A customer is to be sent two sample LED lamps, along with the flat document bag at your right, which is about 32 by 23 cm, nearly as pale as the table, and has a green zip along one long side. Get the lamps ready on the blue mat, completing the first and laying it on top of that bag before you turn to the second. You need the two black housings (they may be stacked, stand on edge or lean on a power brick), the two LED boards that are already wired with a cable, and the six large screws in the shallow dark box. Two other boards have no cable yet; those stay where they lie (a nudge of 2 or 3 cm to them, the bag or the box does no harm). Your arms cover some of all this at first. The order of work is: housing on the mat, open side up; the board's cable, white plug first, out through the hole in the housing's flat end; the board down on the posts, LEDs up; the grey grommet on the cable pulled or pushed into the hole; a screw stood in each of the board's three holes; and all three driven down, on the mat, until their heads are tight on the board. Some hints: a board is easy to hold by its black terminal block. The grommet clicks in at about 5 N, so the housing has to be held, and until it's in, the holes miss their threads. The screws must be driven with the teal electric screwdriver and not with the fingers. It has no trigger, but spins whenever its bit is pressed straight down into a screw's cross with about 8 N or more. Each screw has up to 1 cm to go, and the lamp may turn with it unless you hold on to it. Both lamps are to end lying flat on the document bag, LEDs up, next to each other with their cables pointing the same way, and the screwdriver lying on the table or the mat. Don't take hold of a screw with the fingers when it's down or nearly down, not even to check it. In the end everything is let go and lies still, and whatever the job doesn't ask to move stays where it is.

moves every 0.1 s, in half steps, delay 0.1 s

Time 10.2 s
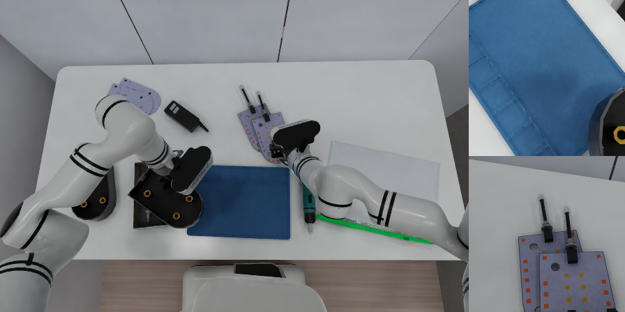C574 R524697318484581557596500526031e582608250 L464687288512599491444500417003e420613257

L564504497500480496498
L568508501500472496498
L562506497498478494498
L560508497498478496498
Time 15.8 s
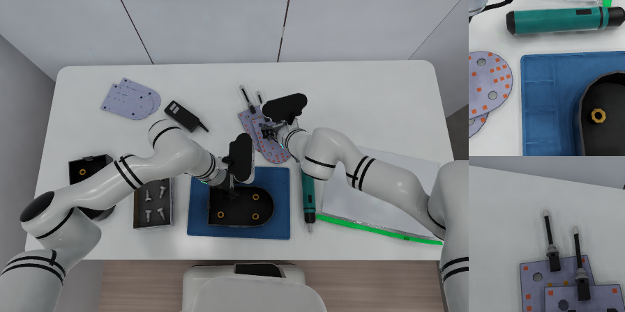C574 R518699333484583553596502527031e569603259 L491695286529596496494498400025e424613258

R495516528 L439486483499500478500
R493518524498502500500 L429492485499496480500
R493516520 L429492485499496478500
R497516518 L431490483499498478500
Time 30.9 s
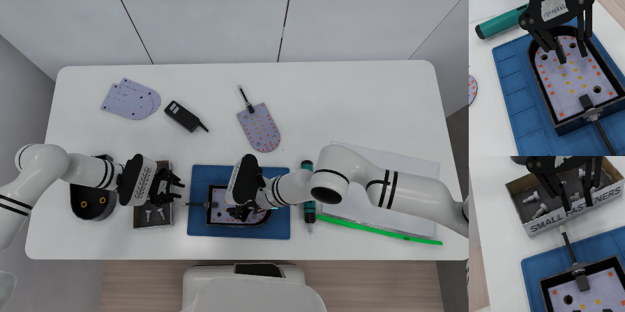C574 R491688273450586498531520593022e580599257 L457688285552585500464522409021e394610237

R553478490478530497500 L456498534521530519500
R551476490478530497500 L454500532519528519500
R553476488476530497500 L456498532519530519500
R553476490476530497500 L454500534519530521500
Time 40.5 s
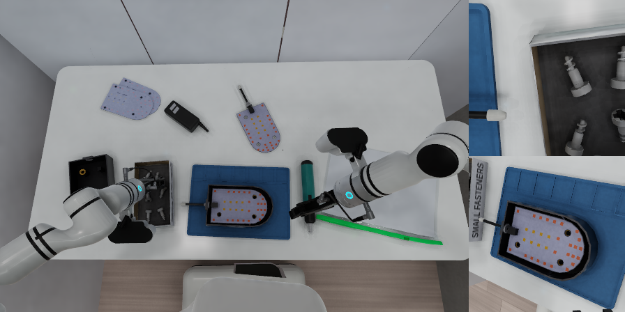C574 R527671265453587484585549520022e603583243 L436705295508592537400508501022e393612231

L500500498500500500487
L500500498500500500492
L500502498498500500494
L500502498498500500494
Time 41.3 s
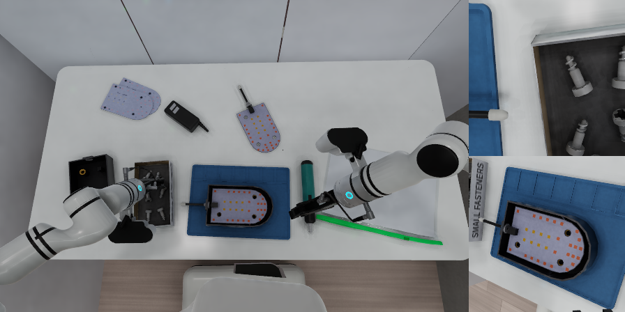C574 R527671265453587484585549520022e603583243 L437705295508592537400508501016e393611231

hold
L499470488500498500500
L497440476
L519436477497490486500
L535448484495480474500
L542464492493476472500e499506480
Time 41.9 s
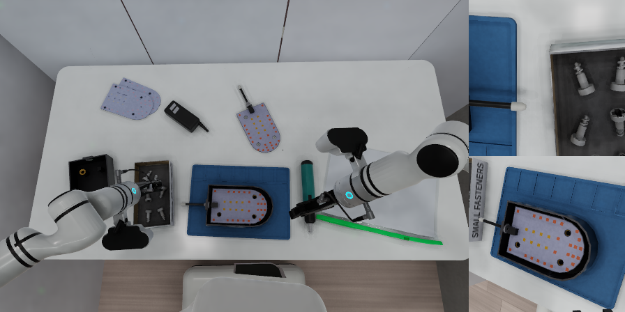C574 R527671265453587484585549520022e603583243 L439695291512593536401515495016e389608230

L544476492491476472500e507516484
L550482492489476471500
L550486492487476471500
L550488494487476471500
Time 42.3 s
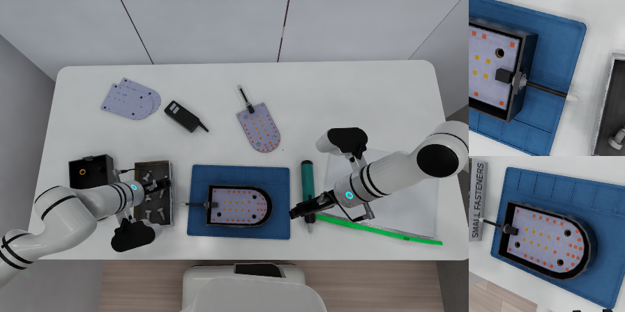C574 R527671265453587484585549520022e603583243 L448690289525591532409534476016e390610227

L548488496487476471500
L548490494485476471500
L546492494483476473500
L548492494483476473500
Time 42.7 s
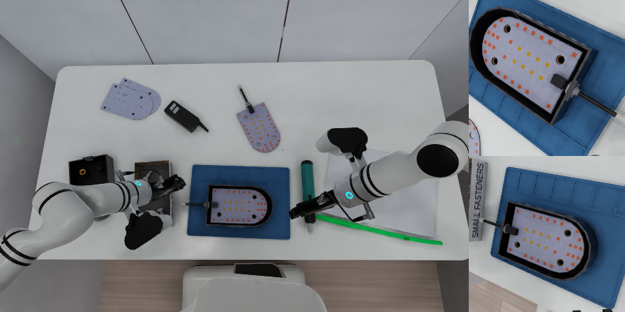C574 R527671265453587484585549520022e603583243 L458688288538588528423547457016e392612226

L548492496483476473500
L548492494479478475500
L548492494479478475500
L550492496479478475500e528528495
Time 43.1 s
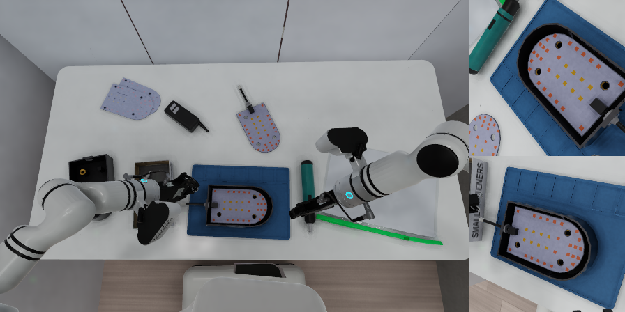C574 R527671265453587484585549520022e603583243 L468687286550584523441552438016e395616225

L550494494477478475500e530528493
L550494492475480475500
L548494494475480475500
L548494496475480477500
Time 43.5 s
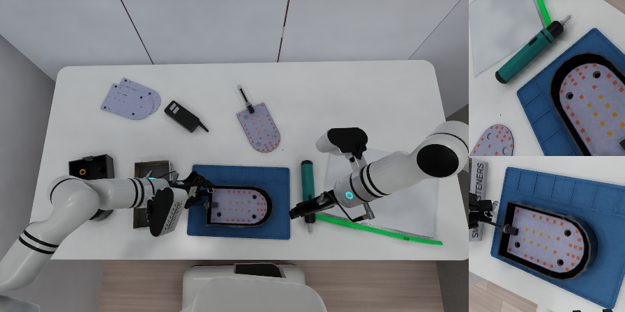C574 R527671265453587484585549520022e603583243 L478685284561577518461549422016e400621225

L550496494475480477500
L552496494475482477500
L550496494473482479500
L550496496471484479500
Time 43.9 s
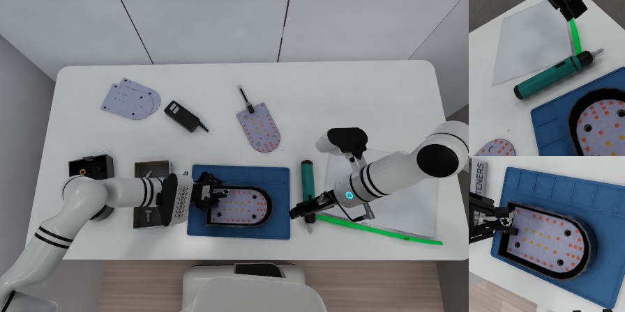C574 R527671265453587484585549520022e603583243 L488685283571569513480537409016e405624226

L550498494471486479500
L548502494469486481500
L550504494469486481500
L546508496473488483500
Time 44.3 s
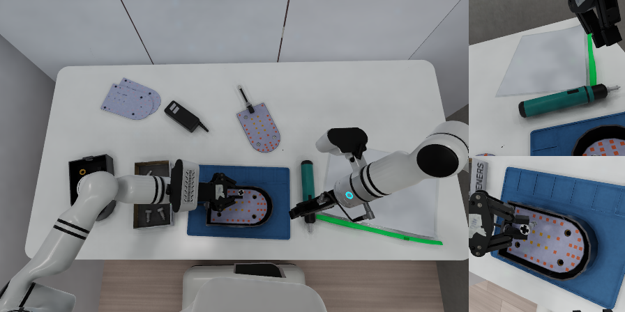C574 R527671265453587484585549520022e603583243 L497685281579560507495518402016e411627228

L538512494477490485500
L530510495481492487500
L520506497486496491500
L512508501494498496500
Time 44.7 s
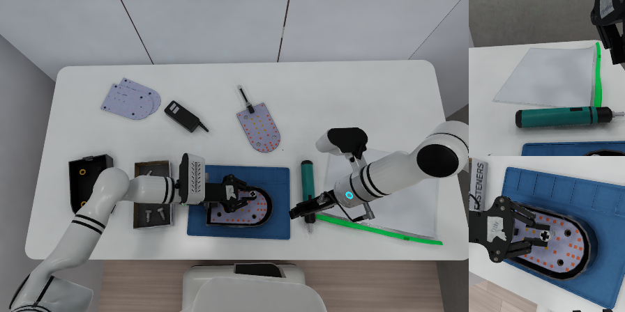C574 R527671265453587484585549520022e603583243 L504687280585553503502503400016e417629230

L508512502
L506514502e497496512
L506512502e495494512
L498516502498500502500
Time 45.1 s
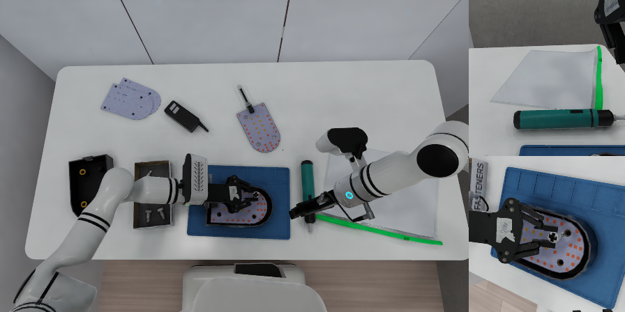C574 R527671265453587484585549520022e603583243 L506689280586552503503501400016e418629232

L500514502
L504506500
L504500500
L504498500
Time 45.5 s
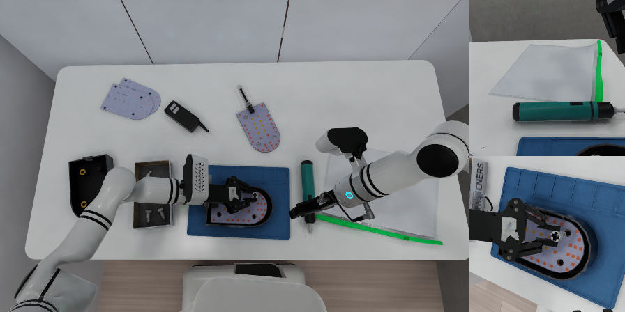C574 R527671265453587484585549520022e603583243 L505692280585553502503500400016e418628233

L504498502
L502498502
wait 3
L500504502
L498512504
L498516504
L500516502
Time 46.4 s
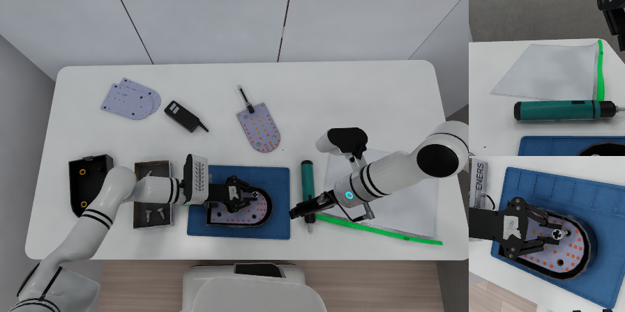C574 R527671265453587484585549520022e603583243 L505693281585552503503501400016e419628234

L500510500
L500508498
L500510500
L502512500
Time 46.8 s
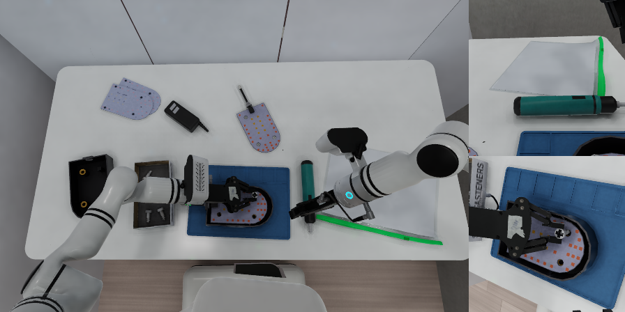C574 R527671265453587484585549520022e603583243 L505696281585552502503500400016e420628235

L502514500e499494512
L500514500e495494512
L494514498
L494506502
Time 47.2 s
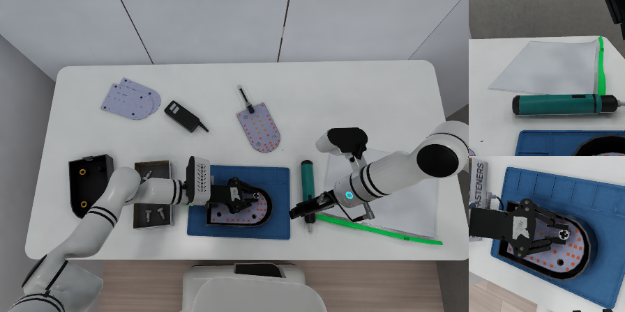C574 R527671265453587484585549520022e603583243 L506697281586551502503500400015e421628236

L494504502
L494504500
L496504500
hold
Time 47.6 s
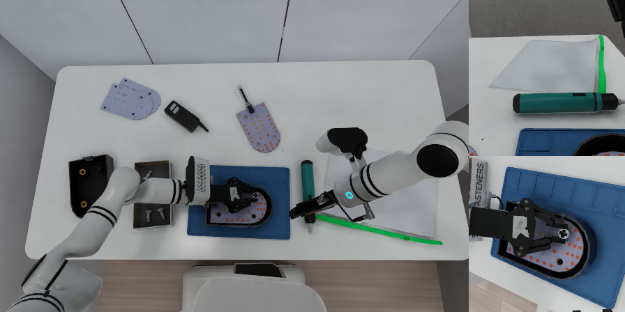C574 R527671265453587484585549520022e603583243 L506698281585552502503500400015e421628237

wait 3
L500500500500500500514
L500500500500500500505
hold
hold
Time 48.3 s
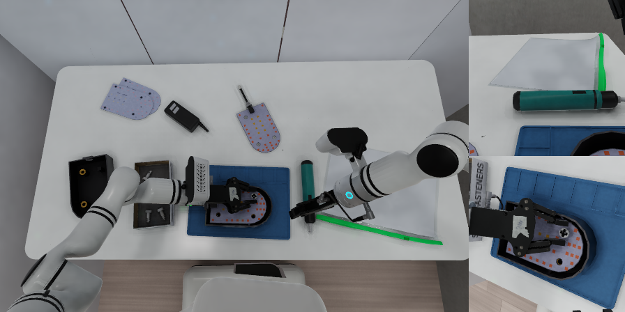C574 R527671265453587484585549520022e603583243 L505698281585552502503500400022e420627236

hold
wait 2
L476484499502500500500
L450470498504500502500
L438472499517504515500
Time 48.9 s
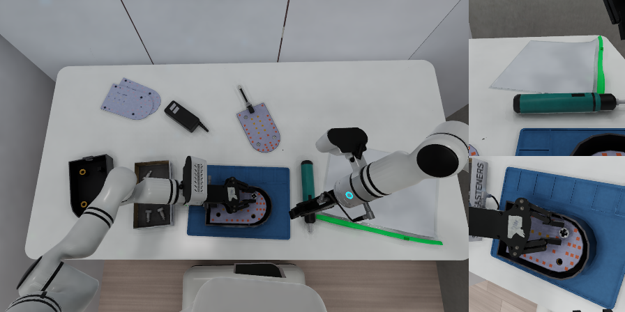C574 R527671265453587484585549520022e603583243 L503696281585552503503501400021e418627235

L444476499527510523500
L454476500531512523500
L456482500531512523500
L458486498529512525500
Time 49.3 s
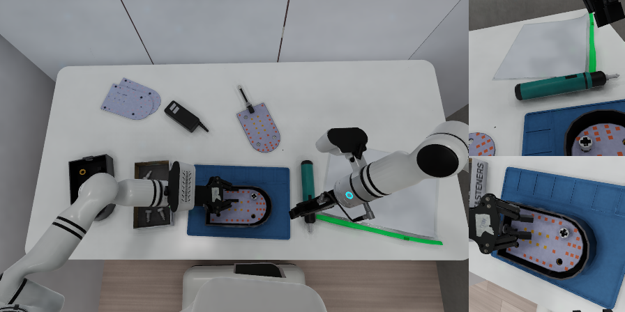C574 R527671265453587484585549520022e603583243 L492691281577564508495518402021e406623229

L458488500527512525500
L460488498527514525500
L458490498525516527500
L460490498525516527500
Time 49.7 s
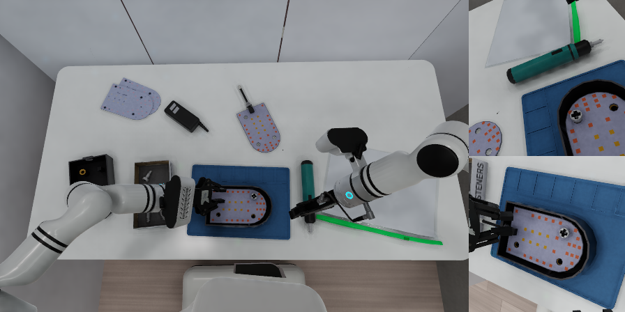C574 R527671265453587484585549520022e603583243 L484689281565575515482534408021e398619227

L460490500525518527500
L462492496521518527500
L460494498521518529500
L462492498521520529500
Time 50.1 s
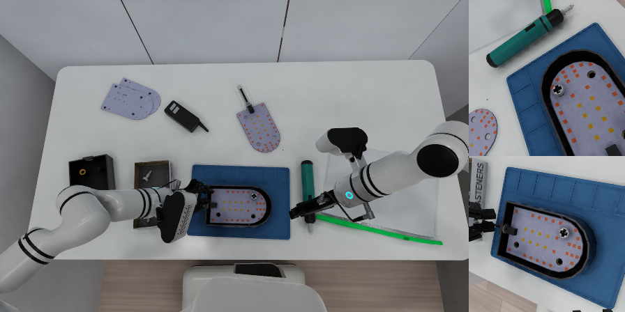C574 R527671265453587484585549520022e603583243 L475688280550584521463543417021e395615227

L464492498519520529500
L464494500517520531500
L464494500515520531500
L462492500515520531500
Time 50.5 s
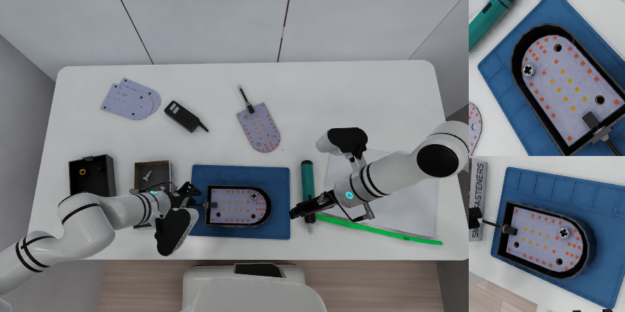C574 R527671265453587484585549520022e603583243 L467688280534590526443542429021e394613231

L462494500515520531500
L464494500513522531500
L464494500511522531500
L462494502508522532500
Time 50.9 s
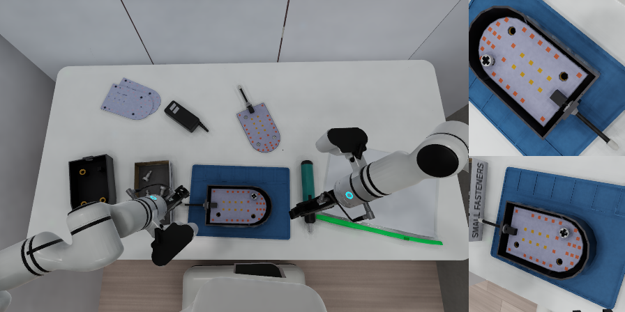C574 R527671265453587484585549520022e603583243 L458687280517594531425533443021e395611236

L464496502508522532500
L466498502509522530500e523508525
L466498500507520530500e525510521
L466500498502520532500
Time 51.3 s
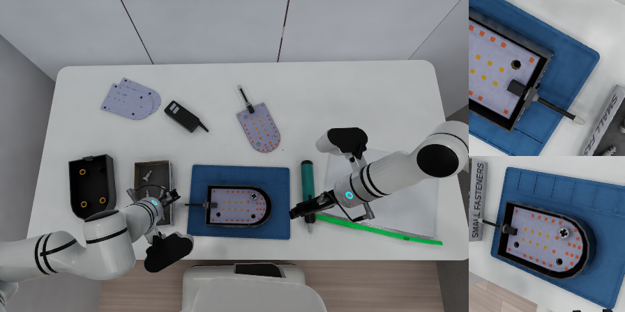C574 R527671265453587484585549520022e603583243 L449687280500594534411516457021e398611242

L468500500502522532500
L468502504503518530500
L472504503501516526500
L478504503501512522500
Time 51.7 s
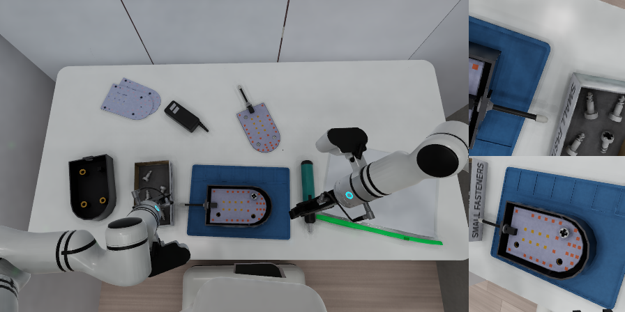C574 R527671265453587484585549520022e603583243 L442687279484592536405495470021e403611247

L488502503501506512500
L494502504500506508500
L490502504500506510500
L486504501499506512500e510508500
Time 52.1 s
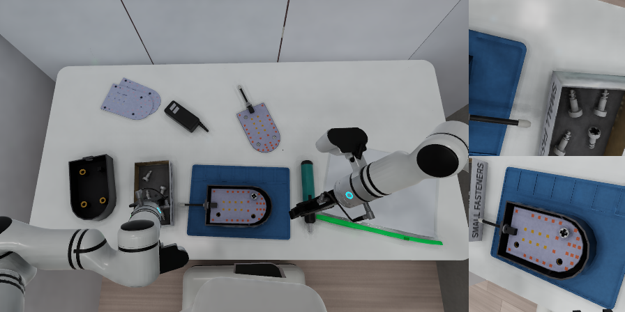C574 R527671265453587484585549520022e603583243 L439688279477590537404486475021e406612249

L488504501499508512500e510508500
L486504499499506512500
L490502502500506510500
L496500502
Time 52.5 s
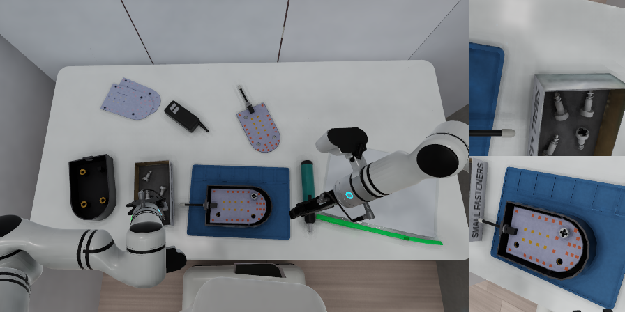C574 R527671265453587484585549520022e603583243 L436689279471588538405477480021e408613250

hold
hold
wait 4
L496526502494498498500
L492548502490498498500
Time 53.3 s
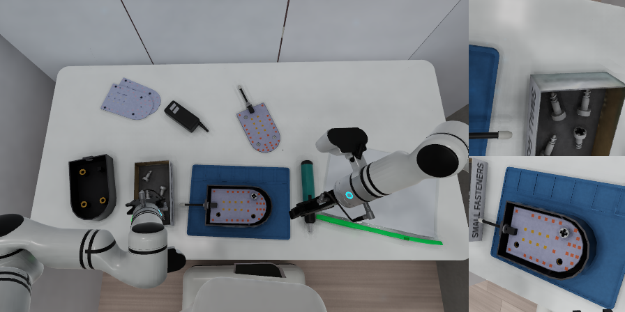C574 R527671265453587484585549520022e603583243 L436690279471588538405476481021e409613250

L482548501490496500500
L484538503494498500500
L486530505
L486524505
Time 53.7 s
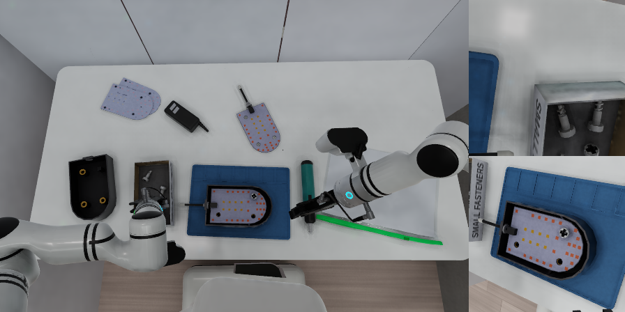C574 R527671265453587484585549520022e603583243 L434698280472590533404477482021e407613249

L488520505
L490516506e499510488
L492510502e499510488
L496512498
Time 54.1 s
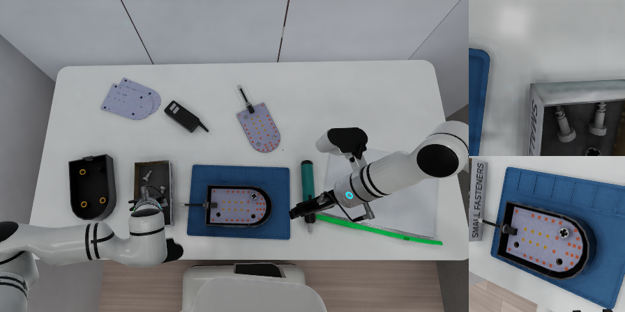C574 R527671265453587484585549520022e603583243 L432702282471590533405476482021e407614248

L496514502
L494516504
L494512502
L496506500
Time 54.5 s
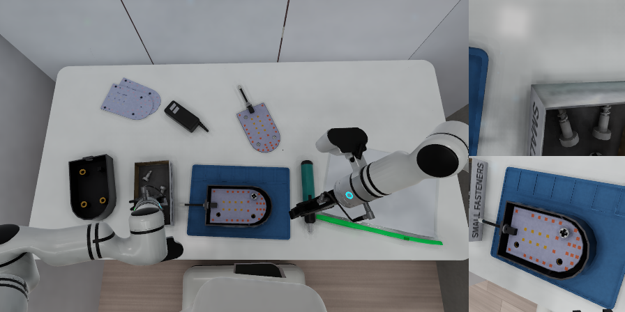C574 R527671265453587484585549520022e603583243 L432704283472590533405476482021e407614247

hold
hold
hold
L498500498500500500489
L500500498500500500489
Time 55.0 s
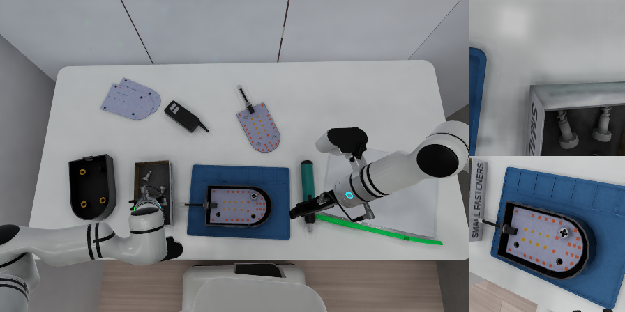C574 R527671265453587484585549520022e603583243 L431705282471590533405476482018e407614246

L500500500500500500493
L500500500500498500494
L500500500500498500494
L500500500500500500504
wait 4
L509472488
L519442479500498498500
L541440484501492484500
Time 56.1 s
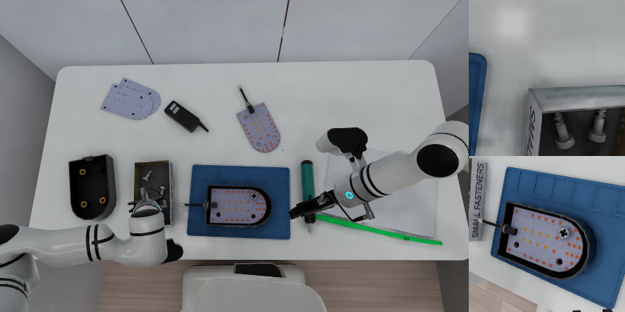C574 R527671265453587484585549520022e603583243 L432701280471590532405476481016e406614246

L551448488501486472500
L549464490500482468500
L544478492498480468500e480508467
L544484494496478468500e482512463
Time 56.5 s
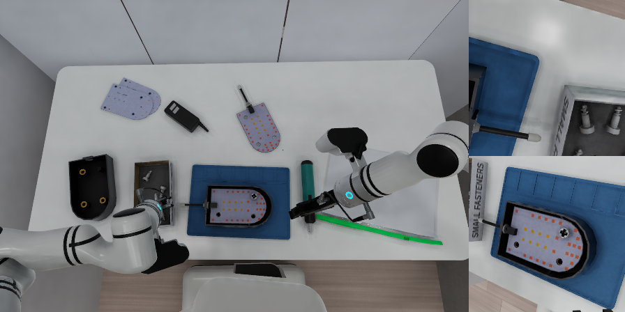C574 R527671265453587484585549520022e603583243 L442692278486594529404494471016e403613245

L547488490494478468500
L546488492494478468500
L542490494494478468500
L542490494491478470500
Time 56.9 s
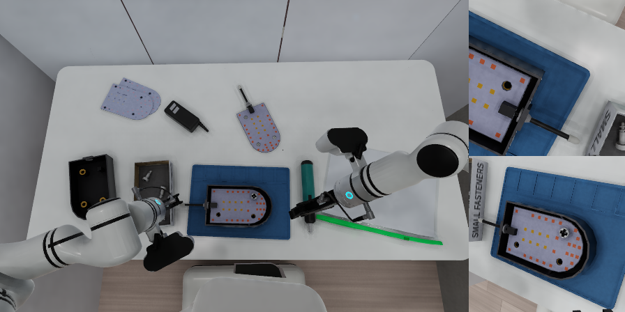C574 R527671265453587484585549520022e603583243 L452689276504597524411515456016e400615239

L542492492489478469500
L544494494487478469500
L542494494487478469500
L544494496485478471500e507520470
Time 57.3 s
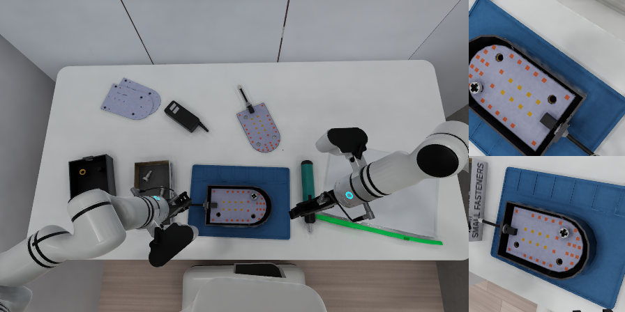C574 R527671265453587484585549520022e603583243 L462687274523596518424529442016e399616234

L544496492483478471500e511522472
L546496492483478471500
L544496494481480473500
L546496494479480473500
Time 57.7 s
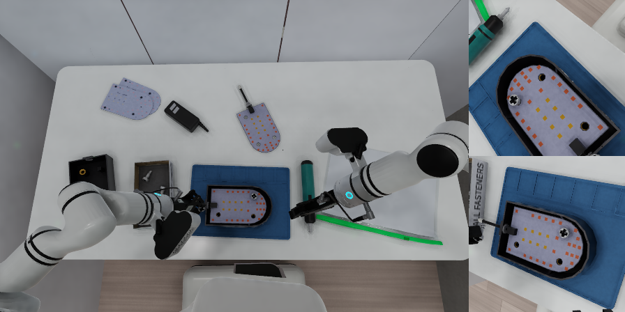C574 R527671265453587484585549520022e603583243 L472686273540591512441536428016e400620229

L546496496479480473500
L544498494477482473500
L544498494477482473500
L544500494475482475500
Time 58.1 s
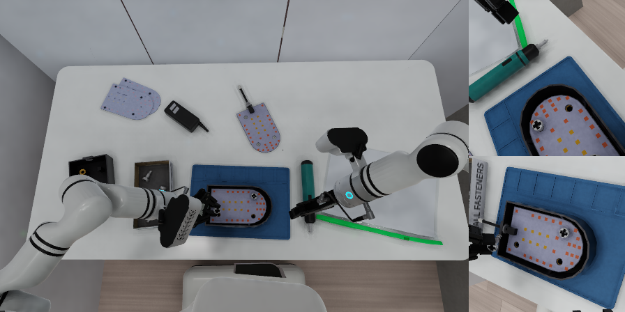C574 R527671265453587484585549520022e603583243 L482685271557582504458533416016e403622227

L546500494475482475500
L546500494473484477500
L546502492471484477500
L546504494471486477500
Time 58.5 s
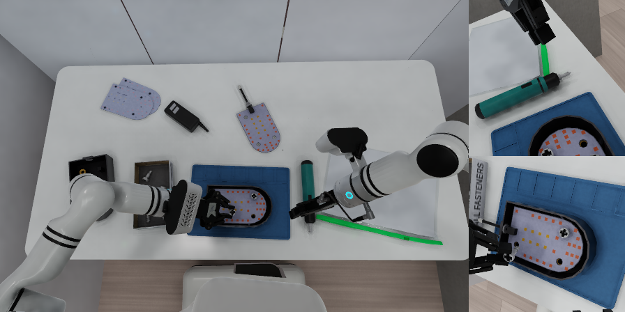C574 R527671265453587484585549520022e603583243 L491685269570571497473522406016e408625226

L546506494471486477500
L542512496473490479500
L536514496477492483500
L528512495480494489500
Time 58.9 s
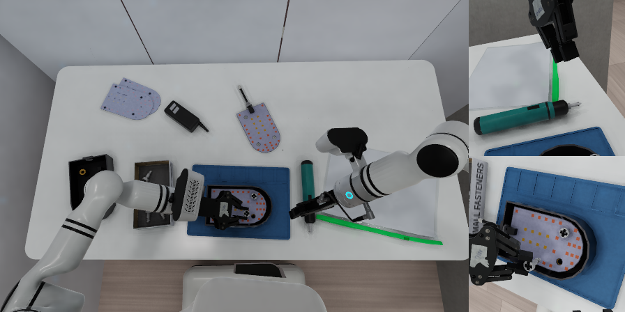C574 R527671265453587484585549520022e603583243 L500686268581558491484507402016e414628228

L520508497488496491500
L510510498494498496500
L504514498
L504512500
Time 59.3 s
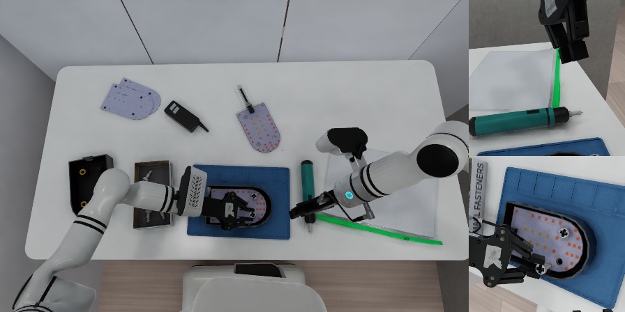C574 R527671265453587484585549520022e603583243 L503689268584553489486501401016e417629230

L504512502e495494512
L504512502498500498500e495494514
L498518502
L500510500
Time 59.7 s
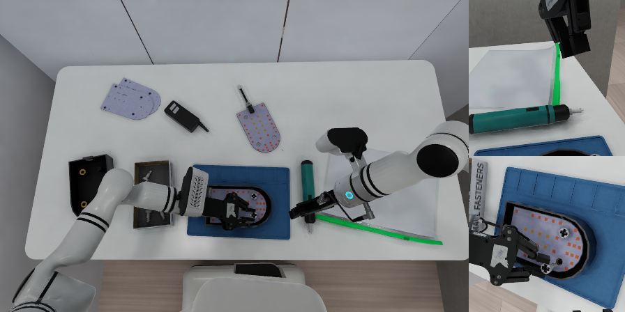C574 R527671265453587484585549520022e603583243 L503691268584552488486500401016e417628232

hold
hold
hold
L502504502
L502508504
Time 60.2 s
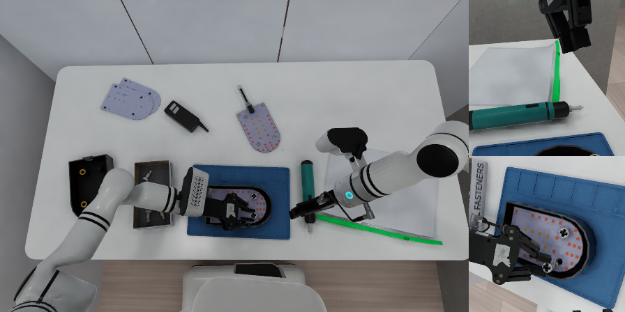C574 R527671265453587484585549520022e603583243 L503692268584552488486500401016e418628232

L502512504
L502514502
L500510500
L500506500
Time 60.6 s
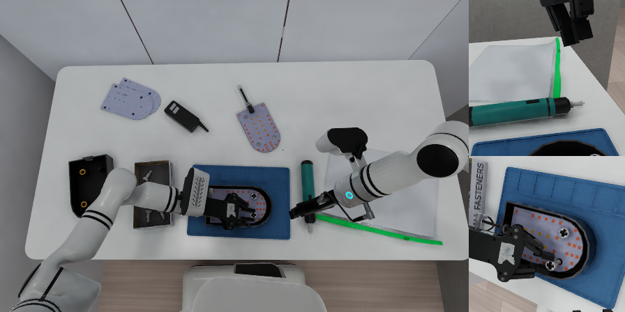C574 R527671265453587484585549520022e603583243 L503695268584552488486500401016e419628234

L502506502
L502510502e496494510
L502514500e497494512
L496516500
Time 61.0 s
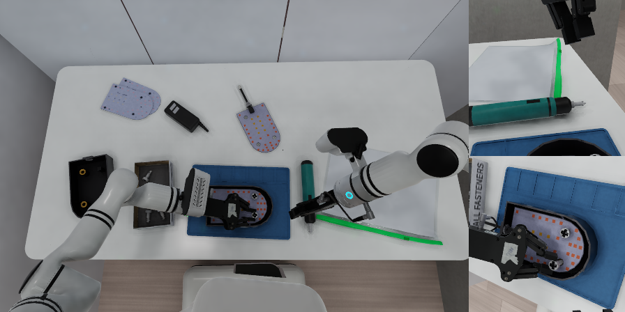C574 R527671265453587484585549520022e603583243 L504696268585551488486500401016e420628235

L496514500
L496508500
hold
hold
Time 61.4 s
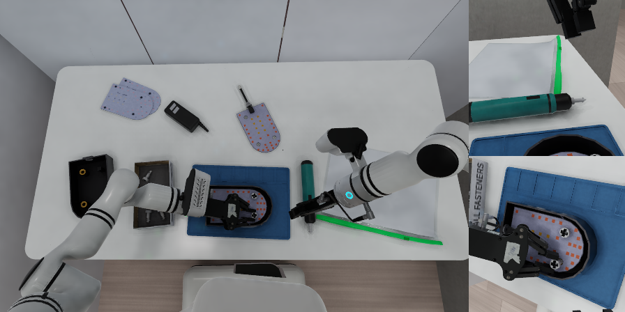C574 R527671265453587484585549520022e603583243 L504697268585552488486500401016e420628235

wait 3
L498502500500500500514
L498502500500500500505
hold
hold
